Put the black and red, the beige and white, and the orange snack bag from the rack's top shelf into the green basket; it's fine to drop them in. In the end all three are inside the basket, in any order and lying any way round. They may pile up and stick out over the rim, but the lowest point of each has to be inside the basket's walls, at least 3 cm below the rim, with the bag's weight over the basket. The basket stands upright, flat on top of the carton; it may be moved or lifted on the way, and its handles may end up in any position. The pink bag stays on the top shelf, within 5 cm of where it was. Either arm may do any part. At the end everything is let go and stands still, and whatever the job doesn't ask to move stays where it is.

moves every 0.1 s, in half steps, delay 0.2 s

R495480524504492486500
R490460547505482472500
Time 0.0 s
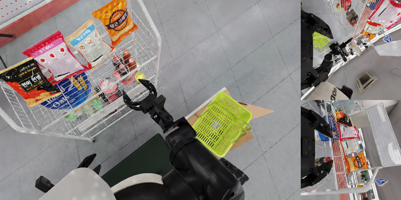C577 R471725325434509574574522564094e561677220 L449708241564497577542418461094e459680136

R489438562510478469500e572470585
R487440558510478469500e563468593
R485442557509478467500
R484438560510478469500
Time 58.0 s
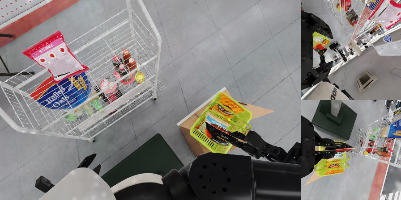C577 R594749262463586535558492581010e602614228 L449708241564497577542418461094e459680136

R496502500
hold
hold
hold
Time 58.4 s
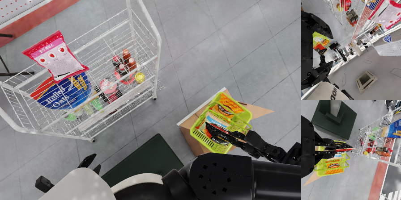C577 R594749262463586535557492581010e602616227 L449708241564497577542418461094e459680136

hold
R502530499
R503558498
R501570502e482582453
R500572504503502501491e474588448
R504570514504506500491
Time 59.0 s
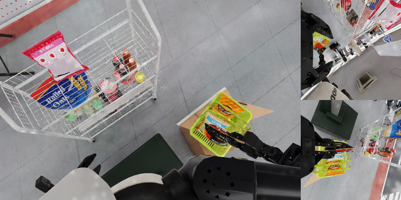C577 R595761260463587533557493582010e599627223 L449708241564497577542418461094e459680136

R499570514
R498572508e456598484
R500572504e445606488
R502550515504506500514
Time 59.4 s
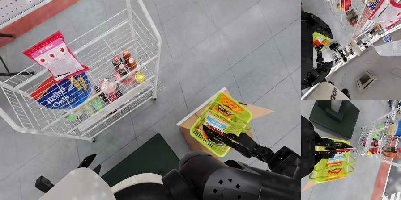C577 R595774260463587533556493582010e594641219 L449708241564497577542418461094e459680136

R501532518504504500510
R501512506503500501528
R503504498500500500523
R514456476500500500521e508462447
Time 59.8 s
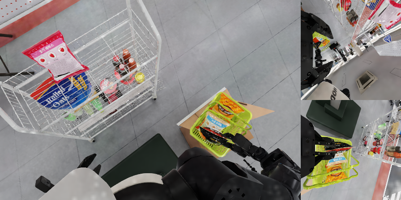C577 R595781261463586536558491581027e588651215 L449708241564497577542418461094e459680136

R522414455500500500511e519420417
R531384461501504497518
R510380473499500498515
R497408483500498500515
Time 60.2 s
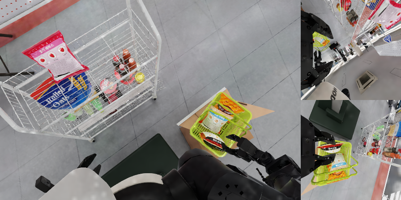C577 R598768255463586536559492580045e590642208 L449708241564497577542418461094e459680136

R499440487500500500509
R500472496500500500505
R502490499
hold
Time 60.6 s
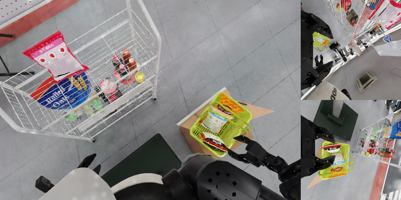C577 R597754253463586535558492581059e593627202 L449708241564497577542418461094e459680136

hold
hold
hold
hold
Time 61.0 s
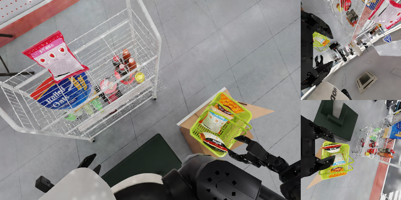C577 R597754253463586535558492581059e593626202 L449708241564497577542418461094e459680136

hold
hold
hold
hold
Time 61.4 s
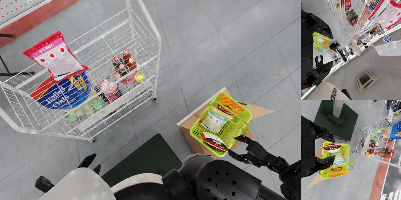C577 R597754253463586535558492581059e593626202 L449708241564497577542418461094e459680136

hold
hold
hold
hold
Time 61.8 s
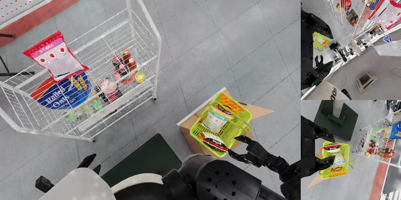C577 R597754253463586535558492581059e593626202 L449708241564497577542418461094e459680136

done
